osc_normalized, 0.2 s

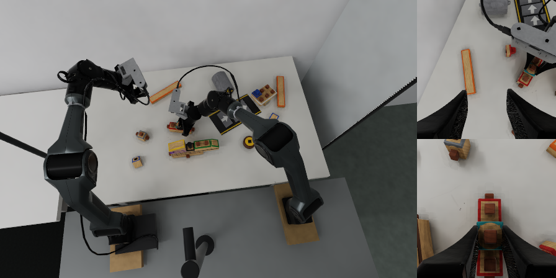R 370 85 52, 8 52 -85, 98 -22 -4, 30. L 445 201 219, 30 -47 -83, -92 -37 -12, 49. Camera -46 -5 908, 37 -2 -93, -9 -100 -2

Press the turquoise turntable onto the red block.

[0.001, -0.008, 0.013, -0.016, 0.006, -0.001, -0.03, -0.019, -0.035, -0.050, -0.057, 0.129, 0.163, -0.05]
